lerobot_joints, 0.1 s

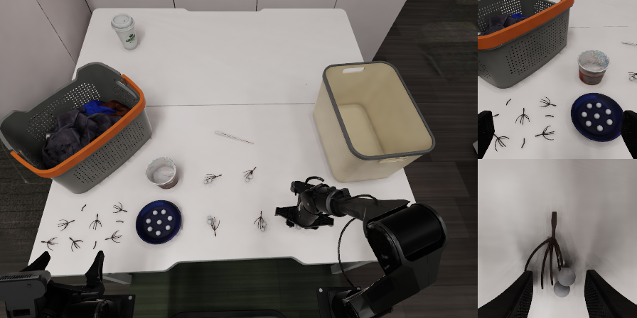R joints 20 103 -38 -4 31 36, 230 -223 17, -2 -1 -100, -24 -97 2, 39. L joints 1 -1 -28 -2 63 3, 104 305 268, 88 0 -47, -1 -100 -2, 100. Camera -2 -2 866, 48 -5 -88, -3 -100 3
{"right_j1.pos": 20.1, "right_j2.pos": 103.4, "right_j3.pos": -38.2, "right_j4.pos": -4.1, "right_j5.pos": 31.1, "right_j6.pos": 36.4, "right_grip.pos": 39, "left_j1.pos": 1.2, "left_j2.pos": -1.3, "left_j3.pos": -28.3, "left_j4.pos": -1.5, "left_j5.pos": 62.9, "left_j6.pos": 3.1, "left_grip.pos": 100}

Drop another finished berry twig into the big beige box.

{"right_j1.pos": 19.7, "right_j2.pos": 103.4, "right_j3.pos": -38.1, "right_j4.pos": -3.7, "right_j5.pos": 30.2, "right_j6.pos": 35.6, "right_grip.pos": 35, "left_j1.pos": 1.2, "left_j2.pos": -1.3, "left_j3.pos": -28.3, "left_j4.pos": -1.5, "left_j5.pos": 62.9, "left_j6.pos": 3.1, "left_grip.pos": 100}
